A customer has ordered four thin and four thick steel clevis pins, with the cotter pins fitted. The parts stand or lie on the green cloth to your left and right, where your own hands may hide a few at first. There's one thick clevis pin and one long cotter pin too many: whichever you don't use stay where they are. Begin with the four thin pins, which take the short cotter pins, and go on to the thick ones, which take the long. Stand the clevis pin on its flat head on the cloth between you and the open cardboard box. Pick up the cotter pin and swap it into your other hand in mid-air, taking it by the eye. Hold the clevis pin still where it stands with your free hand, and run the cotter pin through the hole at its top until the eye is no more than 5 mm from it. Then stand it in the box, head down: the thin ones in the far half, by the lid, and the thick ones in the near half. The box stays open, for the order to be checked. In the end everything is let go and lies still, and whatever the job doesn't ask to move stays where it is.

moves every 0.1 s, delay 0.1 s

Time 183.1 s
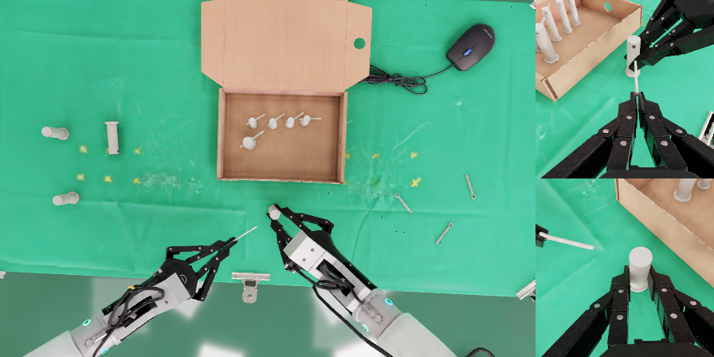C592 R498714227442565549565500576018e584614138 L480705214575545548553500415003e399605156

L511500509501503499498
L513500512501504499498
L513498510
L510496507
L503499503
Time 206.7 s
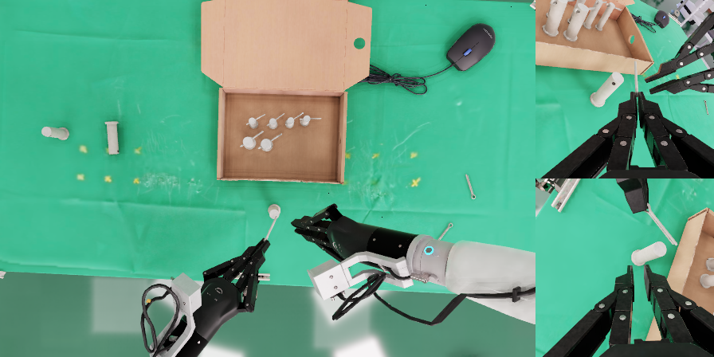C592 R508701222437577505469469590016e596593174 L495696214561537570576449461003e403611140

R490525499479544513520 L472513490518517525498
R489529499484546511505 L472514492517516524498
R484526499489535508500 L478514493512512518498
R481522501493524505500 L484513496508509513498
R480509506498512503500 L494510499504506508498
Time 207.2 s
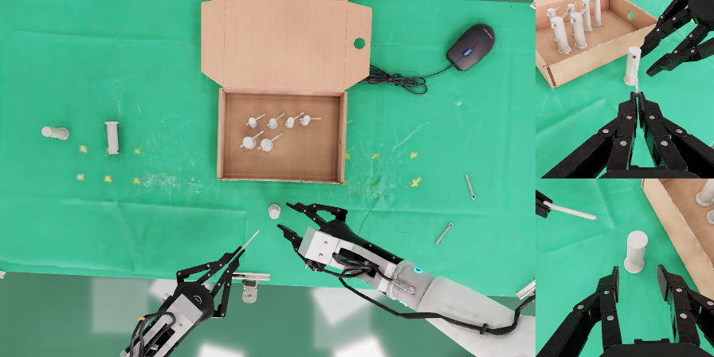C592 R503712226435569530541499591040e594604158 L483702210563543565573494432003e398608141

R484504502500503501500 L500508503501503504498
R493502502500500500481 L501504503
R497500502501500500481 L501501501
R499499503501500500465
R498499501500500500475
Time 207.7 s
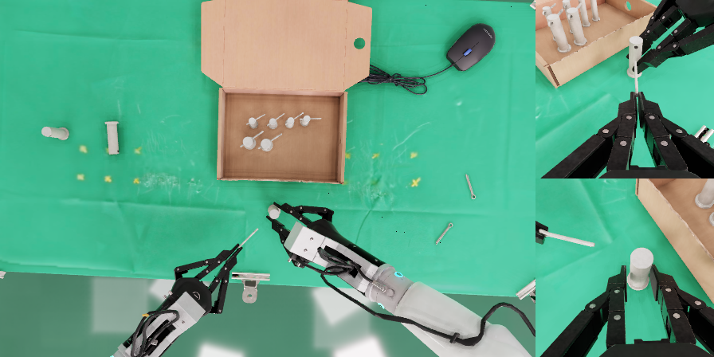C592 R498714227436569534547500588021e591607157 L482705211563545563571500429003e398607143

R498499500500500500483
R499500501501499500482
R500500502500500500482
hold
R499501499
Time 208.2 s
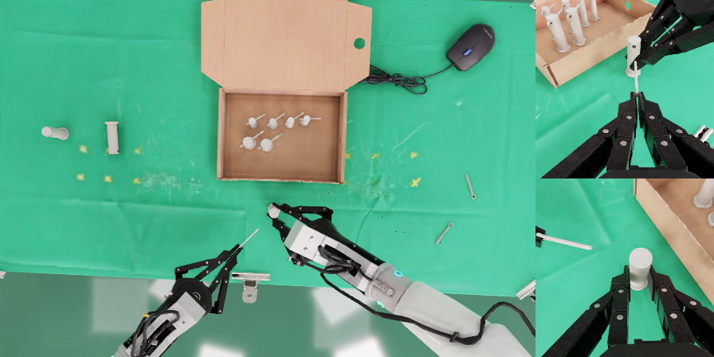C592 R497714227436569534548501588018e590607157 L482705210563545563570500429003e398607143

hold
hold
hold
hold
L504501503
L507501507
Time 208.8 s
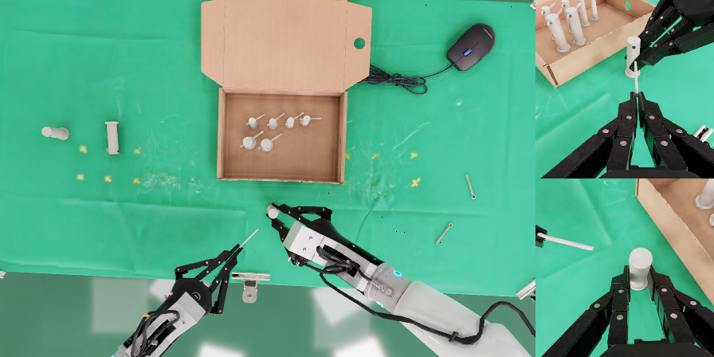C592 R497714227436569534547501588018e590607157 L483705210563545563570500429003e398607143

L510500512
L511499515
L509497512
L506497509
L502499505
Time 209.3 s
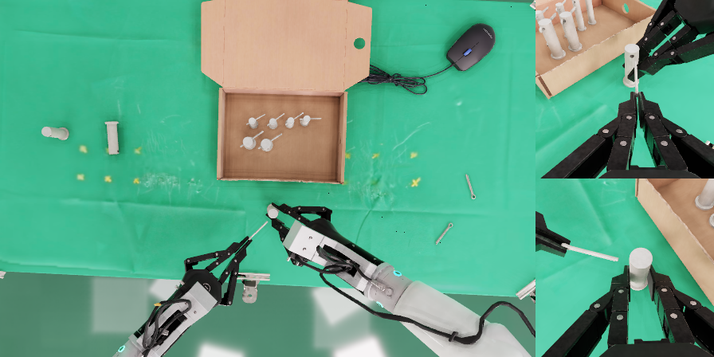C592 R497714227436568534547501588018e590607157 L487706214564546562570500429003e400609145

L501498504
L500499503
L499499503
L499499503
L499499503
L499499503
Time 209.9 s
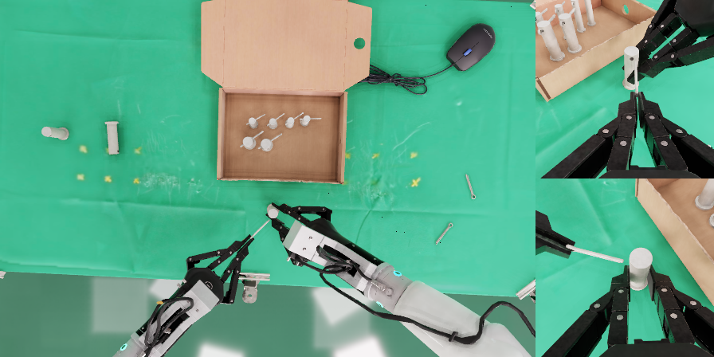C592 R497714227436568534547501588018e590607157 L488705215564545562570500429003e400609145

L499499502
hold
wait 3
L500499501
L500499502
hold
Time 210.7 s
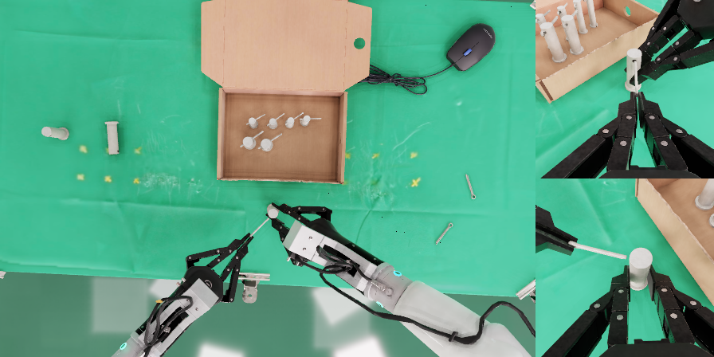C592 R497714227436568534547501588018e590607157 L488705216563545563570500429003e400609146

L500501500
L501501500
hold
L502500501
L502500501
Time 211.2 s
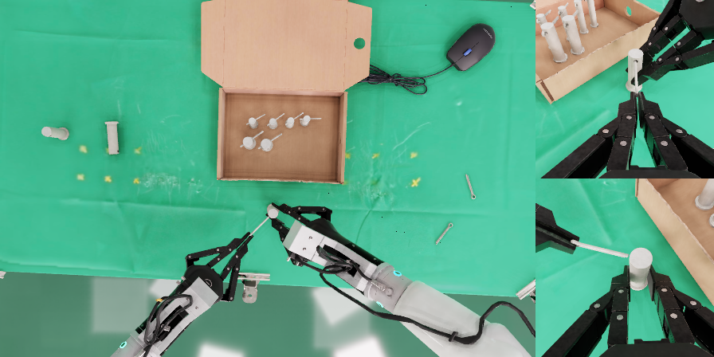C592 R497714227436568534547501588018e590607157 L487705216563545563570500429003e400609146

L502500501
L502500501
L502500501
hold
hold
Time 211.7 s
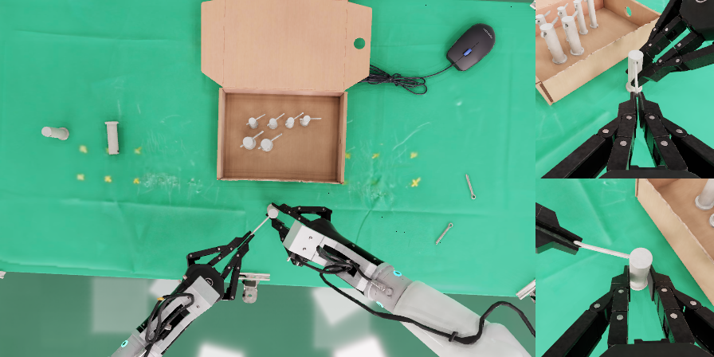C592 R497714227436568534547501588018e590607157 L488705217563545563570500429003e400609146

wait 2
L502500502
L503500503
L506499505
L507500506
L508500507
L508500508
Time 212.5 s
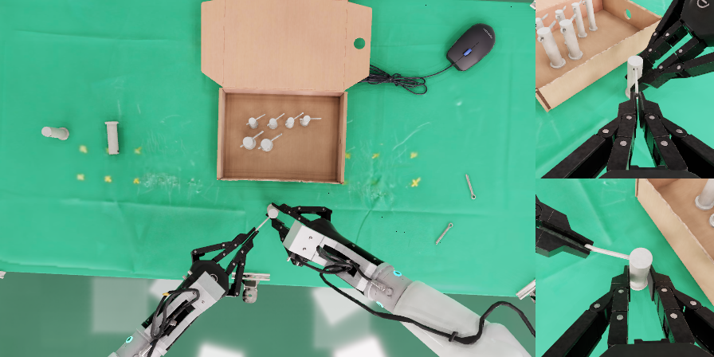C592 R497714227436568534547501588018e590607157 L490705219563545563570500429003e401609147

L508499508
L508499508
L508500508
L508500508
L506500506
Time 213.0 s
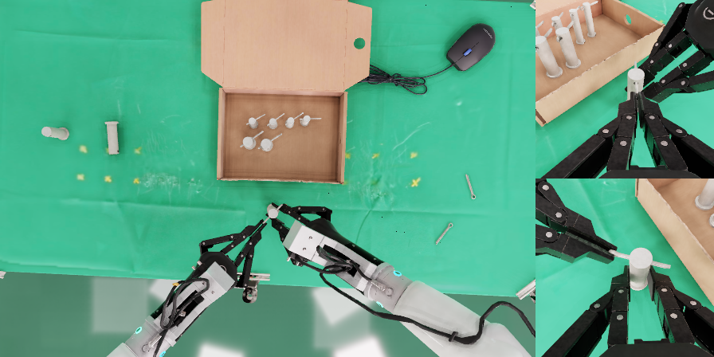C592 R497714227436568534547501588018e590607157 L494705223563545563570500429003e403610149

L504500504
L502500502
hold
hold
hold
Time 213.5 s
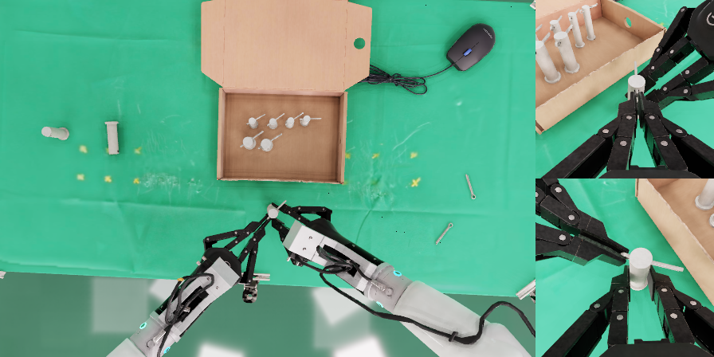C592 R497714227436568534547501588018e590607157 L496705224563545563570500429003e404611150

L500500500501500500514
L500500500501500500509
L500500499500500500506
L500501498
L499501498
L498501499
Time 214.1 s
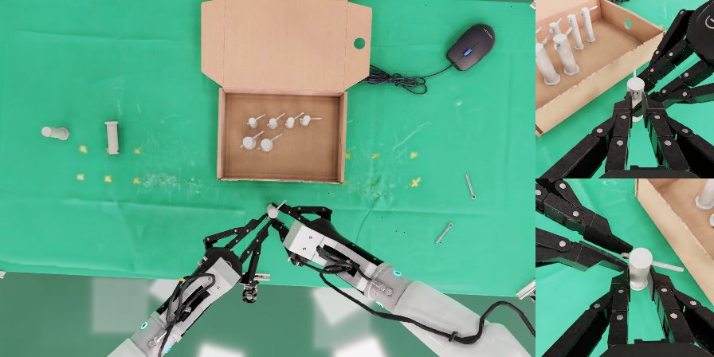C592 R497714227436568534547501588018e590607157 L496705224563545563570500429011e404611150

L497501499
L497499498
L495499496
L495498495
R500493500500498501490 L492497492500498501500
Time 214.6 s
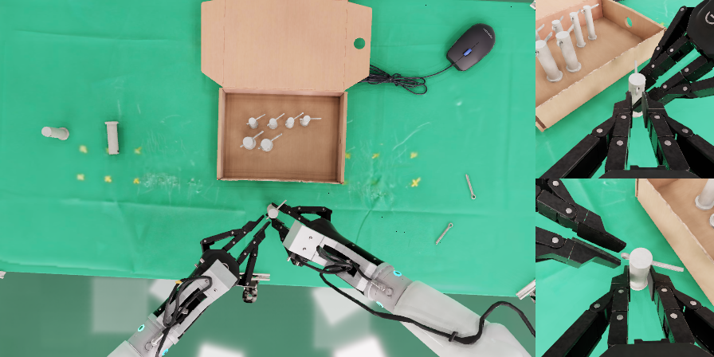C592 R497714227436568534547501588018e591607157 L494705223563545563571501429011e403610149

R500485500501495502490 L489497489500497501500
R500469504499495506490 L472498489501496504500
R500456512496497509490 L455495495505495508500
R504459527492504510490 L443495508506492511500
R506466539489511510490 L439497515507491513500
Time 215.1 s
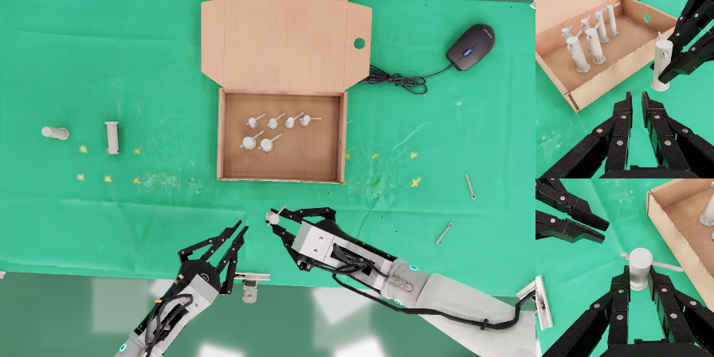C592 R498704226428565526542511590018e593604161 L481701222555546570575512434011e398607142

R507477554495512506490 L440497521507493515526
R506485562501510503490 L441498522507495517526
R503495560508503497490 L441496525507496518517
R499502554515496492490 L442496524506497519500e490490492
R495514537511495491490 L442496525503498518500
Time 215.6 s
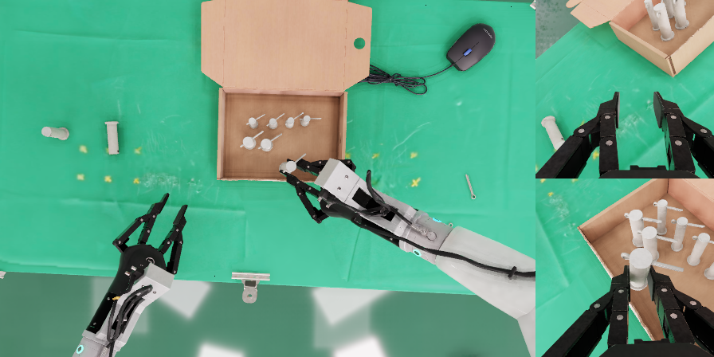C592 R504701251432564535553511584018e588602171 L450698235532548582571544446036e392602136

R492524521505498493490 L443498523500499516500
R490520510502499495490 L442496525496496509500
R490512506499500498490 L440493529493492502500
R492505506 L440491531489485491500
R493501506 L440490531487479483500
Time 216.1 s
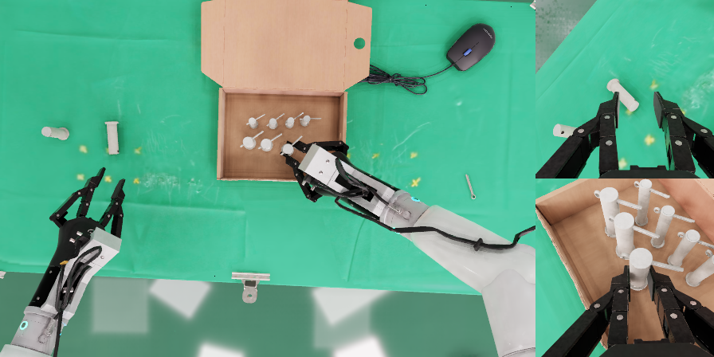C592 R505713257439570536551500586018e576604178 L421698246517558579570550449036e384593138

R491496505 L444489531489478480500
R493495504 L448490530490479479500
R495495503 L459495522493485485500
R495495503 L472499515495491488500e516526487
R495495503 L486510505496494489500e521531491
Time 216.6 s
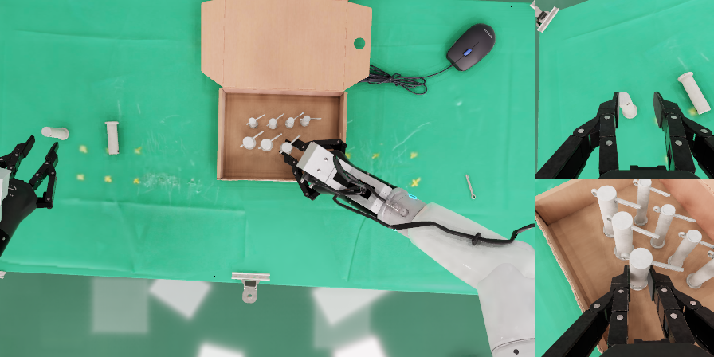C592 R504714258438570536551501586018e573605179 L394692261510566574595517473036e380587143

R496496503 L494518498495494486500e519526501
R498497503 L504518500497496488500
R498497503 L508511507501499492500
R498497502 L509506506501500494500
R498498501 L510502503500500496500
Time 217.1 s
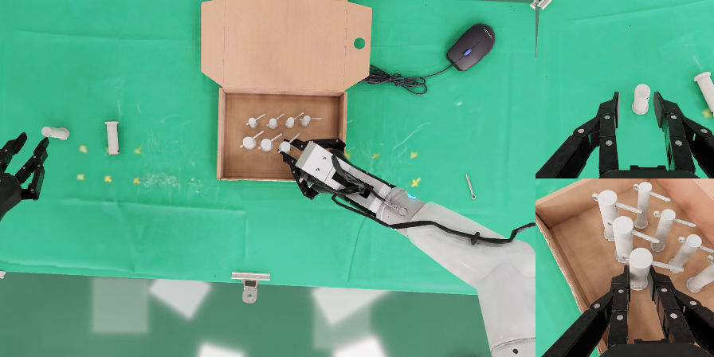C592 R503713258438569537551500586018e573604180 L389699261515567572597502478036e388598143

L506497504
L502498503
L501498502
L502499502
L502499501
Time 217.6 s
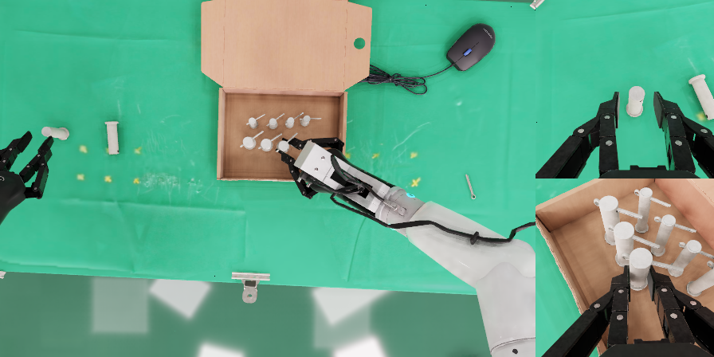C592 R502712259437569537551500586018e573604180 L391699262517567573597500478036e389600145

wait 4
R501502500 L501505502
R501503500 L501510504
R498502501 L503514507
R496500501 L504515509
R496500500 L505514509
R497501500 L506512509
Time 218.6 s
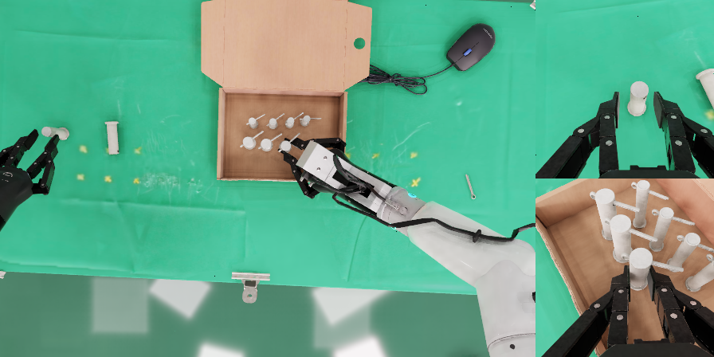C592 R503714259438569537551501586018e572604180 L391706264517567572597501477036e394603150

R497501500500500501516 L505508508
R498501499500500501516 L504505507
R498500499500500500513 L503501505501499499486
R497499500 L502500504501499500486
R501502499 L500500501500500500468
